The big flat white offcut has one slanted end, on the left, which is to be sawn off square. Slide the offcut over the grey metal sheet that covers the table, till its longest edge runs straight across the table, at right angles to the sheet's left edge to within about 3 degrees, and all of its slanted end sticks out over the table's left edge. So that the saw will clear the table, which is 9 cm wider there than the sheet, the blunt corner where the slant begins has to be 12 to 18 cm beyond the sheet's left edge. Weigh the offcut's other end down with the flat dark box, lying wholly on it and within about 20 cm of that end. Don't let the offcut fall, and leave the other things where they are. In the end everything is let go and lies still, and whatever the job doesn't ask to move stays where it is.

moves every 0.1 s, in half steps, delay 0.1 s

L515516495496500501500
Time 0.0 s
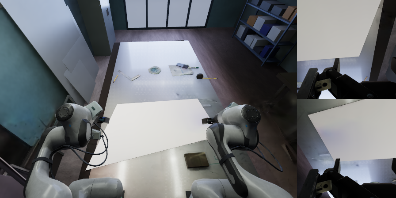C547 R593682370500588547400500500088e580638220 L423680371503588548400501503088e435637222

L531530493494500502500
L550550487490500503500
L567562486489500503500
L571560485488502502500
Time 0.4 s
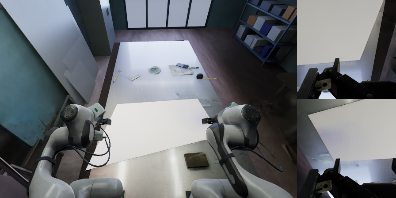C547 R593682370500588547400500500088e580638220 L427686370501590544400500503088e435637222

L575562486488502502500
L575562486490502501500
L578566487488500502500
L558546493492500500500
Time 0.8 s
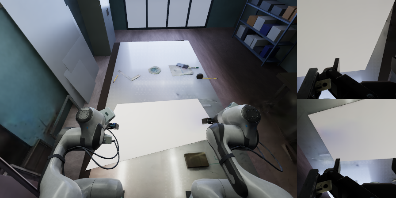C547 R593682370500588547400500500088e580638220 L436694367500593538400498505088e435637222

L557548496492500500500
L561552494491500498500
L571564492489500499500
L557550496494500500500
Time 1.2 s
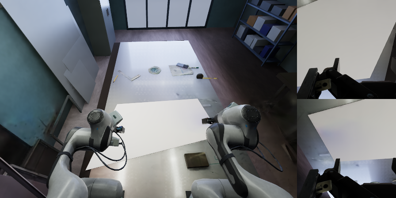C547 R593682370500588547400500500088e580638220 L443702365499594533400497505088e434635224

L559552495492500500500
L560556492492500500500
L570564490489500499500
L557550494493500498500
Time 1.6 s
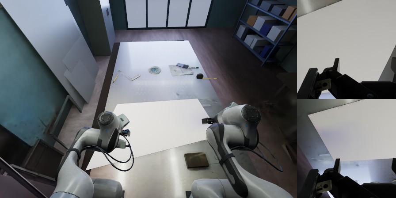C547 R593682370500588547400500500088e580638220 L452712363497596527400495506088e434631229

L557554494491500498500
L560558492492500500500
L568568490490500501500
L556554492492500500500
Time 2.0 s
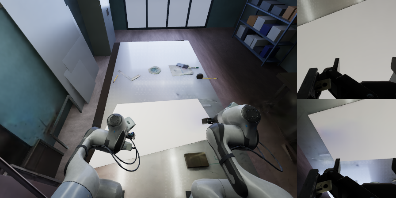C547 R593682370500588547400500500088e580638220 L458719362496597523400495506088e434627234

L556558492489500499500
L558562491489500499500
L568570490489500499500
L557554494491500498500
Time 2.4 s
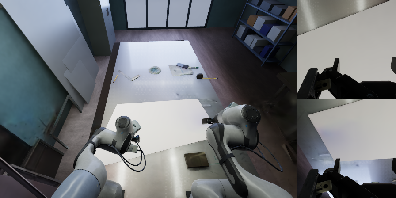C547 R593682370500588547400500500088e580638220 L464727360495598519400493507088e435622241

L558558491489500499500
L560562492489500499500
L569570492489500499500
L557554494491500498500
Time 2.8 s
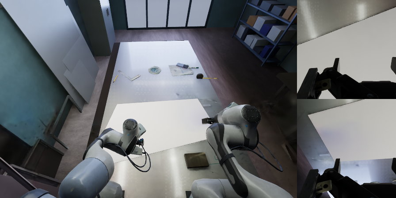C547 R593682370500588547400500500088e580638220 L471738358493599514401492508088e438617253

L558560493489498497500
L559564495489498497500
L561574494487498500500
L549558498489500499500
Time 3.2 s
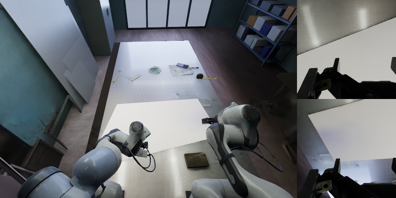C547 R593682370500588547400500500088e580638220 L477746356493599510401492509088e441614263

L544564501490500501500
L539570505492500502500
L539582505492500502500
L533564505492500502500
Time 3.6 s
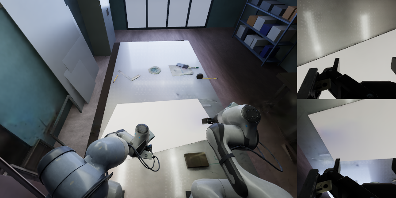C547 R593682370500588547400500500088e580638220 L484757355492600505401491509088e445612279

L532566503492500500500
L527564507494500500500
L525562507494500500500
L525554505493500498500
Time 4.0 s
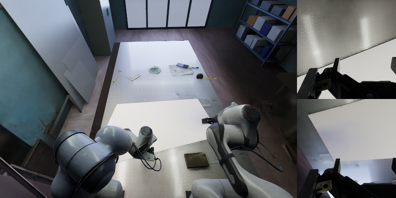C547 R593682370500588547400500500088e580638220 L486765354490600501401490510088e447613293

L523548506
L517540507
L511534509
L507528508
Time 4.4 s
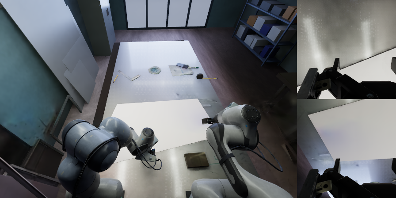C547 R593682370500588547400500500088e580638220 L489772354491600498401491510088e447615305

L505518509
L506516507
L506514507
L506510507
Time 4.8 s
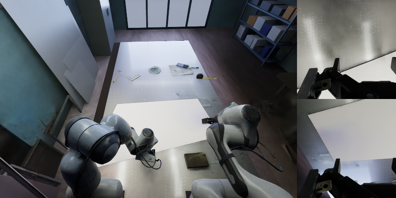C547 R593682370500588547400500500088e580638220 L488776354491600498401491510088e446617311

L507510504
L507510504
L507510504
L507510504
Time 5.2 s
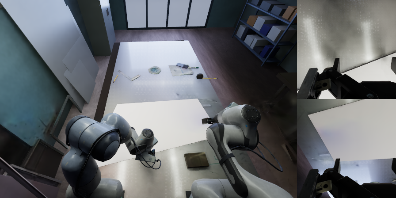C547 R593682370500588547400500500088e580638220 L488777354491600498401491510088e446618313

L507508504
L508504506
L508502506
L508502506
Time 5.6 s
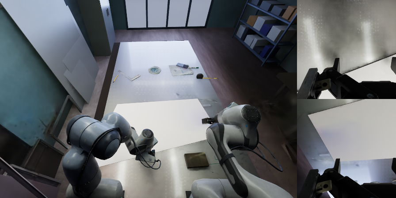C547 R593682370500588547400500500088e580638220 L488778354491600497401491510088e446618314

L507500504
L507502502
L504500501
hold
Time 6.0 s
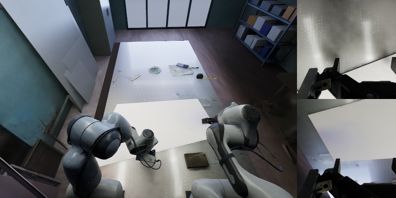C547 R593682370500588547400500500088e580638220 L489778355491600499401491510088e447618314

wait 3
L497502503
L493506504
L486506508
L483506511
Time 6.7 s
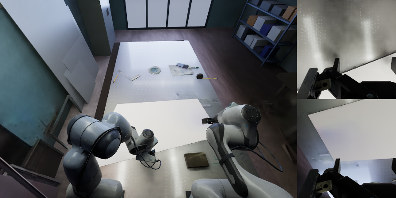C547 R593682370500588547400500500088e580638220 L489778355491600499401491510088e447618315

L479504513
L479502515
L479502515
L483500511
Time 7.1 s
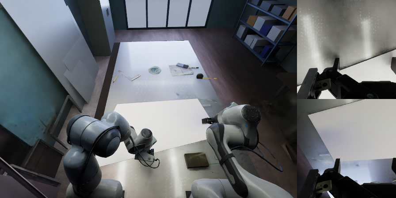C547 R593682370500588547400500500088e580638220 L486779357491600499401491509088e446619315

L483500511498506501500
L479500515498506501500
L474500518498506501500
L470500519
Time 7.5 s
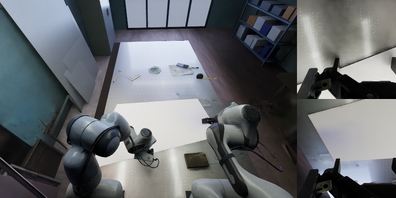C547 R593682370500588547400500500088e580638220 L486779357491600499401491510088e446619316

L470500519
L472500519
L474500516
L474500516
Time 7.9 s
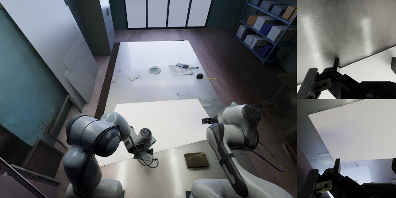C547 R593682370500588547400500500088e580638220 L485779358491600499401491512089e446619316

L474500516
L474500516
L475500514
L476500511
L476500511
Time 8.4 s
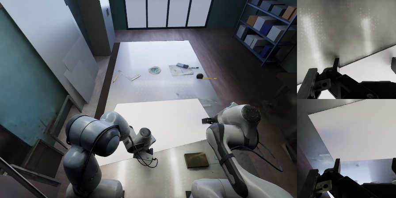C547 R593682370500588547400500500088e580638220 L485779358492600499401492513089e445619316

L478500511
L478500511
L478500511
L478500511
L478500511
L478500511
L478500511
L478500511
L466500519498500501500
L456500528
L442500538498502501500
L500500500500500500500
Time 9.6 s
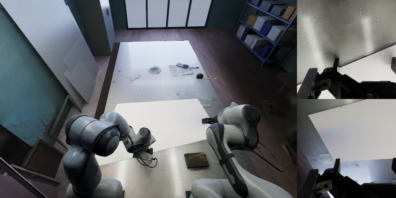C547 R593682370500588547400500500088e580638220 L484779359492600500401492514089e445619316

L500500500
L508500491
L510500491
L506502492499496502500
L504502493497492503500
L499502496497492503500
L494502500497492503500
L490502501497494503500
L487502504497494503500
L485502505497494503500
L481502508497494503500
L479502508497494503500
L478502511497494503500
L474502512497494503500
L473502514497496503500
L469502515
L466502519
L461502522
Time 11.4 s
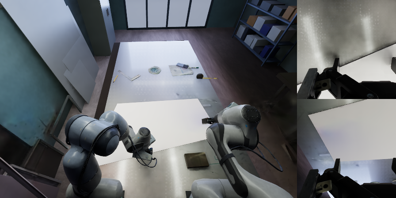C547 R593682370500588547400500500088e580638220 L484779359492600500401492515089e445619316

L459502523
L500500500500500500500
hold
L508500493
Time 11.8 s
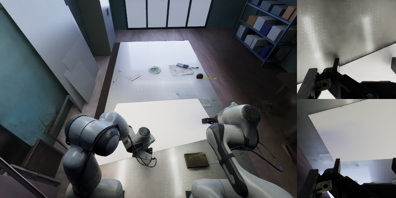C547 R593682370500588547400500500088e580638221 L484779360492600500401492515089e445619316

L508500493
R511516509498498501500 L512500492
R524530518494498500500 L516498489
R544558535489494499500 L519498492500508500500
R562580548485492498500 L521498494500516500500
R578598560480490497500 L524498497500524500500
R588608565476490497500 L525498501500530500500
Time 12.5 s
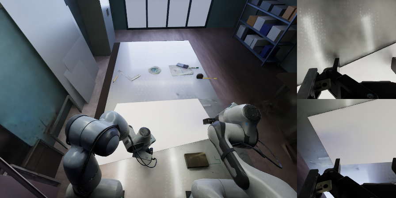C547 R599691374497590543400498498088e582631229 L485779360492600501402492519089e445619316

R591612569476490497500 L522500504500536500500
R591608573475490495500 L520500504498538501500
R587606574475488495500 L518500505498542501500
R585606575475488495500 L519500507498544499500
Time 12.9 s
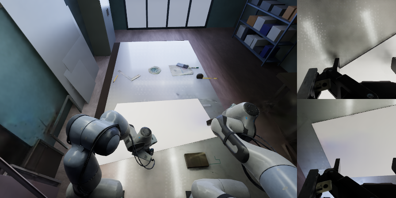C547 R610706381496594534400497495088e586620245 L487778361492600502406492533089e445619317

R583608575476488497500 L517500507498546501500
R581610574477488499500 L517500507499546498500
R576612573479488500500 L517500507499546498500
R574614574479488500500 L519500507499548498500
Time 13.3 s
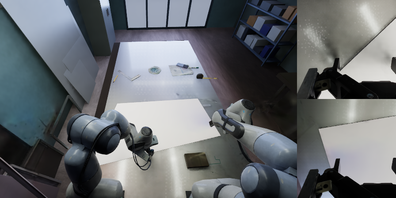C547 R621722389495597523401497490088e590613270 L488778363493600504415492553089e445620318

R574618572479490498500 L519500509498548499500
R573622570480490497500 L523500508498548499500
R572626568480490496500 L525500507498548499500
R569630565482490495500 L525500505499548498500
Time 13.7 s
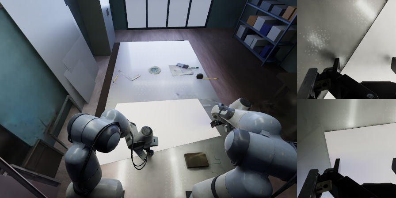C547 R632742398493599512401494486088e589615301 L490779366494600505432492573089e445621320

R566634560482490497500 L524500503499546498500
R562636555483490499500 L523500501499546498500
R551632545485492500500 L523498501498544499500
R539626539488492502500 L525498501497542497500
